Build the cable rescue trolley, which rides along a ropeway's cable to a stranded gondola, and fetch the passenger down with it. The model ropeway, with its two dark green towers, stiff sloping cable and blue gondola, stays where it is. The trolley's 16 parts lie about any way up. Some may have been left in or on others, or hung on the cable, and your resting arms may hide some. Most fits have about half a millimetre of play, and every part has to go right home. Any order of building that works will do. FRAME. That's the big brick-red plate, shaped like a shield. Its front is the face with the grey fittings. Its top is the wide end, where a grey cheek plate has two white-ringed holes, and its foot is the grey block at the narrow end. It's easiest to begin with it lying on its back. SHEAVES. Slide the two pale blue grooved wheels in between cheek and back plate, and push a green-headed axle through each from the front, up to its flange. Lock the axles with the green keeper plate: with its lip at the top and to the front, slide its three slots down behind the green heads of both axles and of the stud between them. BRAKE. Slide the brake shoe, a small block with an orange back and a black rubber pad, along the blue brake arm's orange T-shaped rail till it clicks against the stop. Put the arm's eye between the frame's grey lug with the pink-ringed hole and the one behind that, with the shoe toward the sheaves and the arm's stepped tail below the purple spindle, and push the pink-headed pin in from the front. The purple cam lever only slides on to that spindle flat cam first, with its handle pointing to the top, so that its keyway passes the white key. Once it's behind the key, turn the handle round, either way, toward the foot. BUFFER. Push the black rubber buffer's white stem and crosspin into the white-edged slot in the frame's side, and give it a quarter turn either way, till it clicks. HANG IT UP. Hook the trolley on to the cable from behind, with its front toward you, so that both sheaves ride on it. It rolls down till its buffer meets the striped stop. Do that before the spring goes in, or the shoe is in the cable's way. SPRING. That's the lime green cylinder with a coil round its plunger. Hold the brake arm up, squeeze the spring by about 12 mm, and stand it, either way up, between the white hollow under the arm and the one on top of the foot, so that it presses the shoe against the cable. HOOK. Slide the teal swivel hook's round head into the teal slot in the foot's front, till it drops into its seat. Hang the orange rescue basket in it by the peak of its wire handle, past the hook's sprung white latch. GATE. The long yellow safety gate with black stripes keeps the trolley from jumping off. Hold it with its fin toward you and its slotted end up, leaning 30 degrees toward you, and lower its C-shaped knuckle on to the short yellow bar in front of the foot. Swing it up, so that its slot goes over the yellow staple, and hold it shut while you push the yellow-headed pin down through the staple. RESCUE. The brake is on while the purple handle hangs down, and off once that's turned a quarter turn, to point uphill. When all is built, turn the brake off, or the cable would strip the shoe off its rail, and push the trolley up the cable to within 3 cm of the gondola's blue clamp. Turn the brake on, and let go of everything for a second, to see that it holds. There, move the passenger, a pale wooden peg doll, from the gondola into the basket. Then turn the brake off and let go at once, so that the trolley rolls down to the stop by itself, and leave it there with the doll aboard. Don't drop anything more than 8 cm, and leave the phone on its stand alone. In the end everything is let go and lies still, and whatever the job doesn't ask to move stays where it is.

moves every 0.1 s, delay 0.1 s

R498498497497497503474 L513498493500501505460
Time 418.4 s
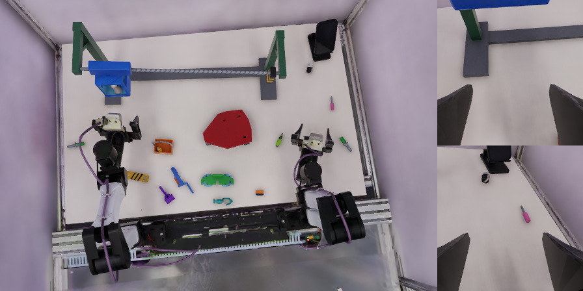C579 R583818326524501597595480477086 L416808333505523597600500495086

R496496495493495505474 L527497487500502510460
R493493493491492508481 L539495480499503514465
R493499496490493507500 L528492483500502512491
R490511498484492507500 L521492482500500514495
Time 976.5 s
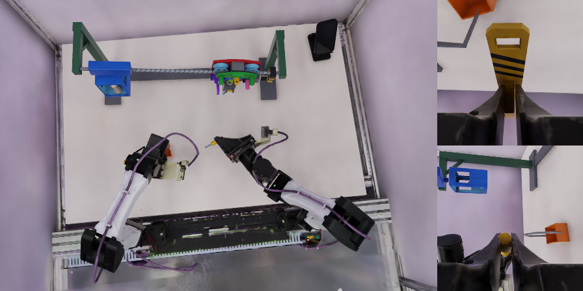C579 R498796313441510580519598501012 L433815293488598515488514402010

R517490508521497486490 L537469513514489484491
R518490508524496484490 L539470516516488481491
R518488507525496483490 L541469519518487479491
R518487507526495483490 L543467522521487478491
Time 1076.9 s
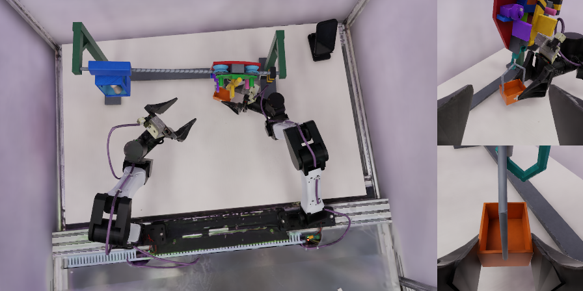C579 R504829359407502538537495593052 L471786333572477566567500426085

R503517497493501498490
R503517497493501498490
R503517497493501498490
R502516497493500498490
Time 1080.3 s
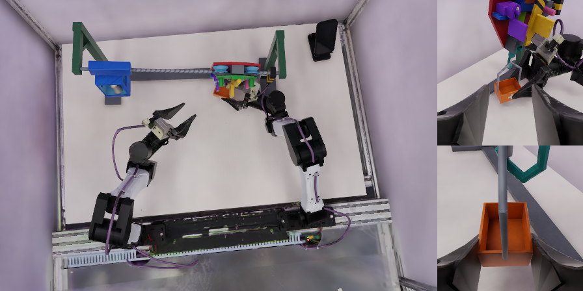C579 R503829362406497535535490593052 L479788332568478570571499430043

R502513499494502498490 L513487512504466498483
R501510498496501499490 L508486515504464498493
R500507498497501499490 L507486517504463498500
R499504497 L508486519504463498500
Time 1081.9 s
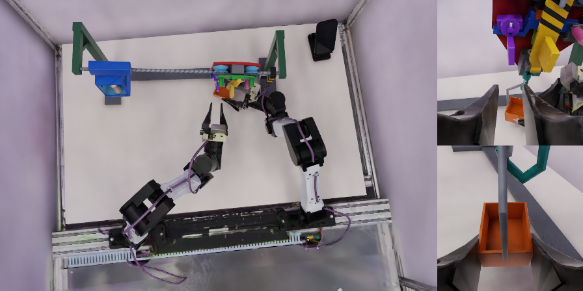C579 R504829362406497535535490593052 L496786337506474596600502494026

L501489500503495498500
L499488500503497498500
L500488500503498497500
L501488500503499497500
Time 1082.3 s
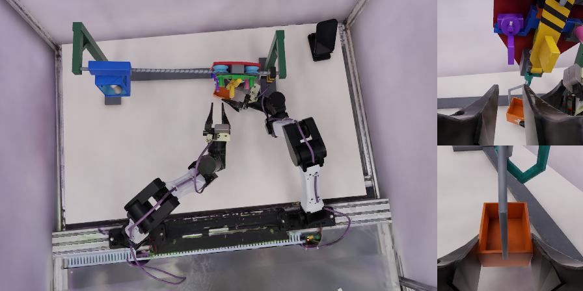C579 R504829361406497535535490593052 L496786337501474596600502499026

L502488500503499497500
L503489500503500497500
L502493500
L502498500
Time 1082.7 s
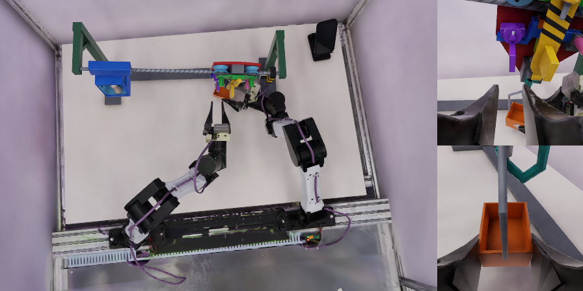C579 R504829362407498536536491593052 L496783337500471596600500500026

hold
L501502500
L501502500
L501502500
L501502500
L501502500
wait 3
L500499510499500501500
L499498518
L499497520
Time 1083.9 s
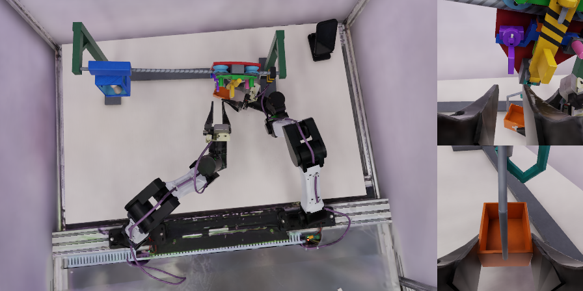C579 R503829362407498536536491593052 L497782338500470595600499500026

L499500521
L497502520498500502500
L499502519
L499502517
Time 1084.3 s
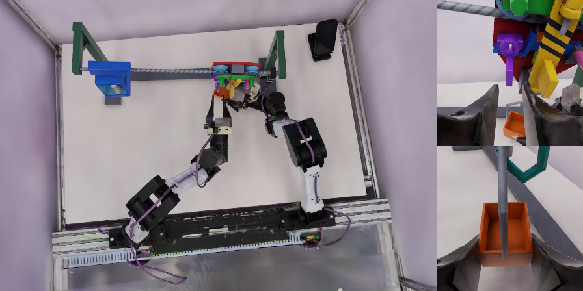C579 R503829361407498536536491593052 L497781343499470595600500501026

L499502516
L499502512
L499502512
L499501512
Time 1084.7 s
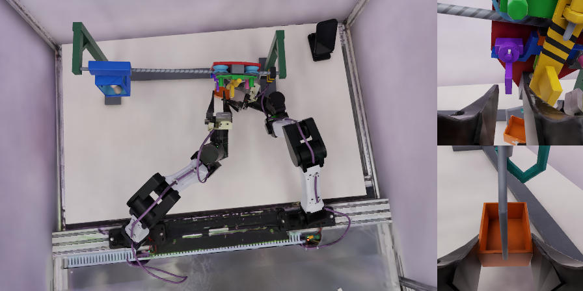C579 R503829361407498536536491593052 L497781346499471596600501501026

L498500513
L497501511
L497502508
L498502506
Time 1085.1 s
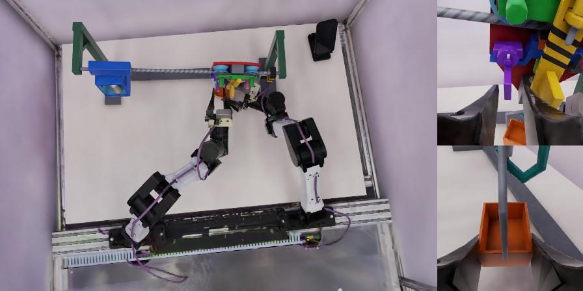C579 R503829361407498536536491593052 L497780348499471596600501501026

L498502506
L498502506
L498502505
L499501503
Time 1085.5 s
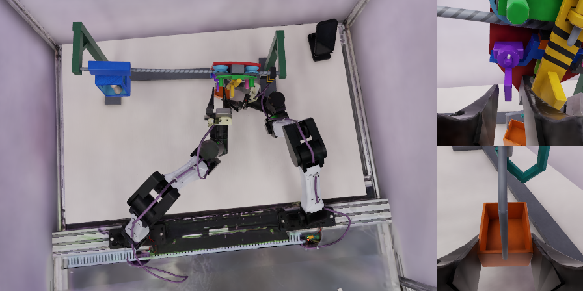C579 R503829361407498536536491593052 L497781349500471596600501501026

hold
hold
hold
L500499499500500500494
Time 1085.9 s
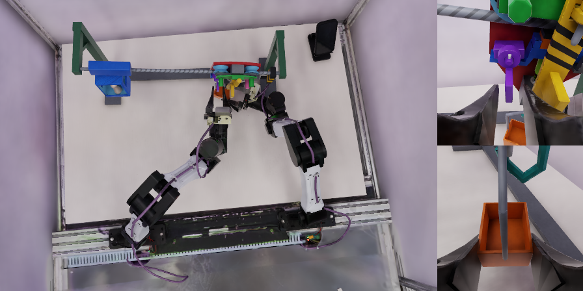C579 R503829361407498536536491593052 L497781349500472596600501500026

L499499499500500500494
L499499499500500500487
L499499499500500500488
L500499499500500500489
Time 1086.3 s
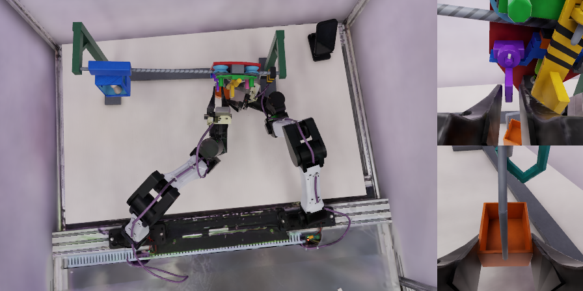C579 R503829361407498536536491593052 L497781349500472596600501500015

L499499499500500500493
L499499499500500500494
L499499500500500500495
L500499499500500500495
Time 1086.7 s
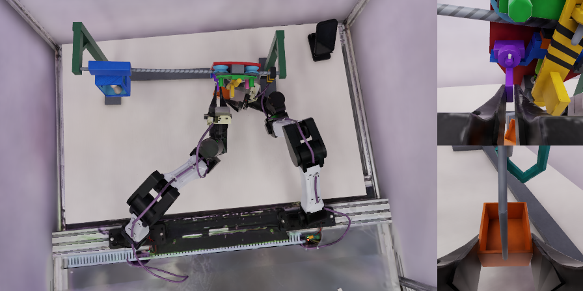C579 R503829361407498536536491593052 L497781349500472596600501500008

L500499499500500500504
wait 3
R501498502
R502496502
R503496504
R503495505
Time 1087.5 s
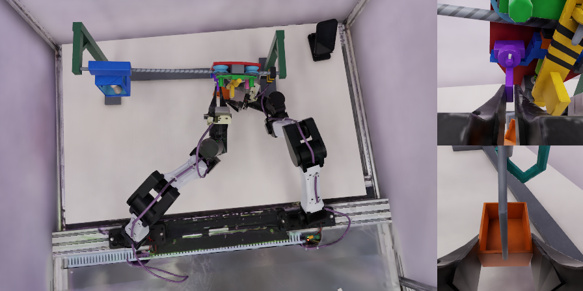C579 R503829361407498536536491593052 L497781349500472596600501500008

R504495507
R505496508
R506496509
R506496509
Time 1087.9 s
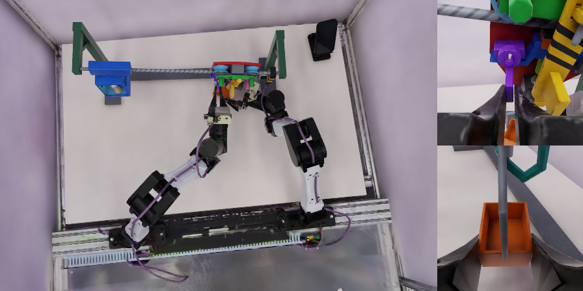C579 R503829362406499535535492593052 L497781349500472596600501500008

R506497508
R506497507
R506497507
R505497507
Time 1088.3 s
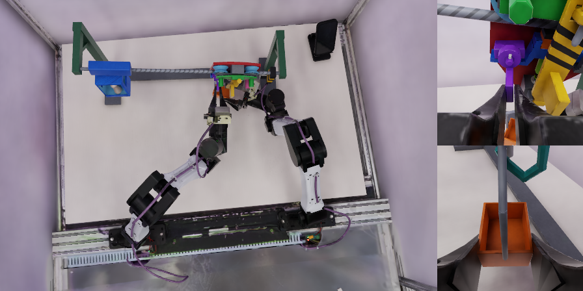C579 R503829362406499534534493594052 L497781349500472596600501500008

R506497507
R505497506
R504496505503501501490
R500495503504500501490
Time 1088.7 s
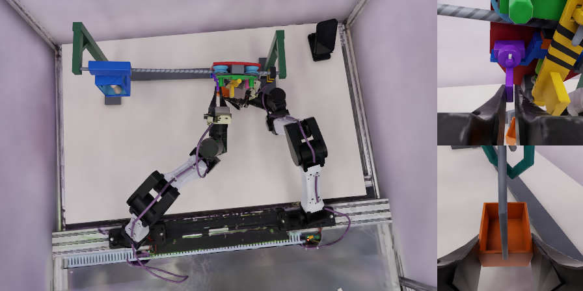C579 R505829364406500535535494593052 L497781349500472596600501500008

R498493501504500501490
R498493500504500501490
R498494500503500501490
R499495500
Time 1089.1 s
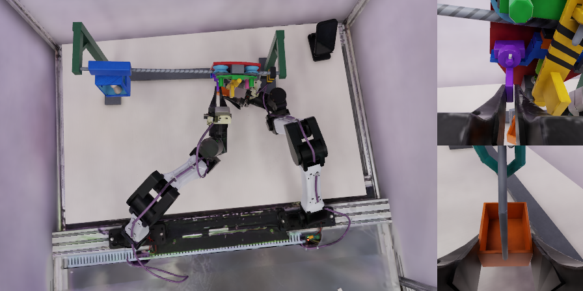C579 R505829364407499536536493593052 L497781349500472596600501500008

R499497500
R500497500
R499497500
R500497500
R500497500
R500497500
R500498500
R500498500
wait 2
R500501500
R500503501
R499506501
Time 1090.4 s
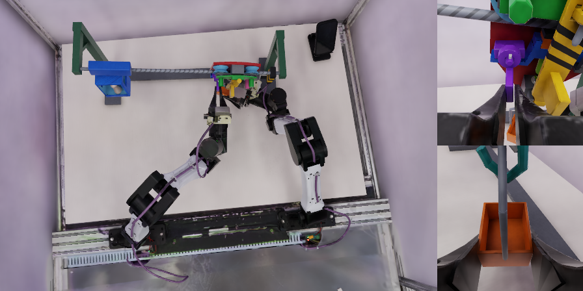C579 R505828364407498536536491593052 L497781349500472596600501500008

R499508502
R499510502
R499512502
R499515502
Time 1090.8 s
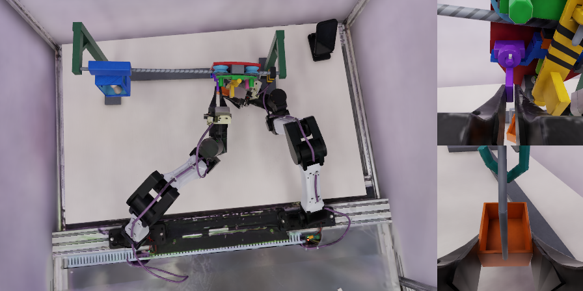C579 R505828365407496536536489593052 L497781349500472596600501500008

R498517502497500499490
R499515502496500499490
R499513501496500499490
R499510501496500498490
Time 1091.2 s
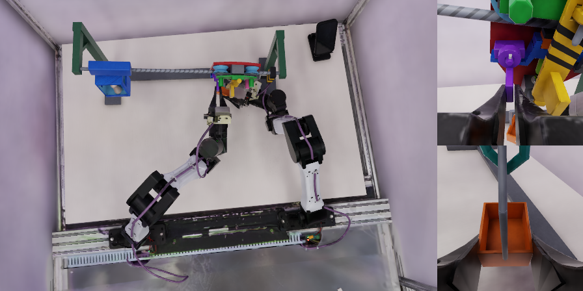C579 R505830365407496536536489593052 L497781349500472596600501500008

R499509501497500498490
R499510501496500498490
R499510501496500498490
R499510500496500498490
R499511499496500498490
R500510499497500499490
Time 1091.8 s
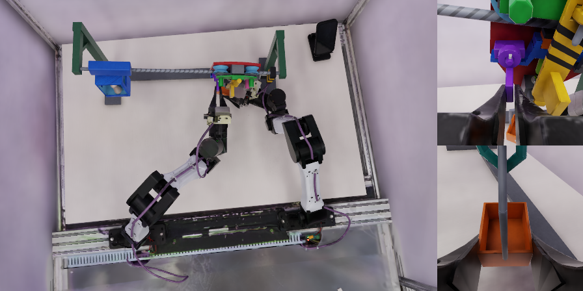C579 R504831365407497536536490593052 L497781349500472596600501500008

R500507499
R499503500
hold
hold
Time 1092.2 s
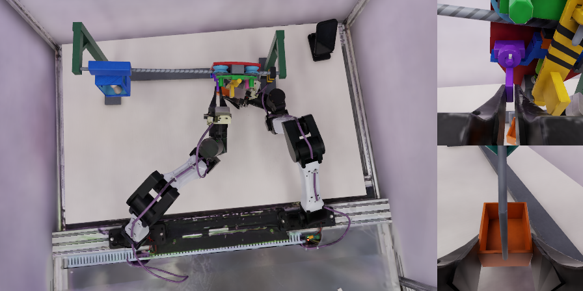C579 R504832365407498536536492593052 L497781349500472596600501500008

R500501500
R500502499
R500502500500500500517
R500502500500500500517
R500502500500500500517
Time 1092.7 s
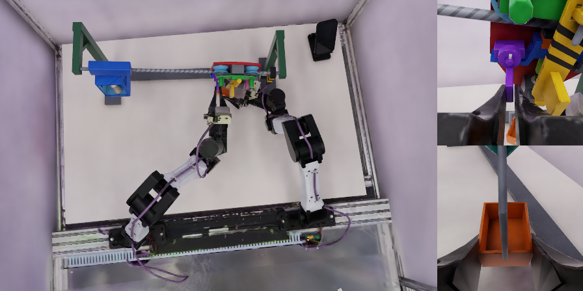C579 R504833365407498536536491593059 L497781349500472596600501500008

hold
hold
R499498499
hold
